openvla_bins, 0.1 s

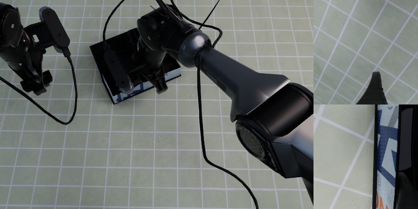R -33 -70 810, -17 27 95, -45 -88 17, 21. L -241 -69 726, -3 23 97, 46 87 -19, 61. Camera 707, -2 -46 -89

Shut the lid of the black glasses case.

127 128 129 128 128 128 38 128 128 128 128 128 128 154
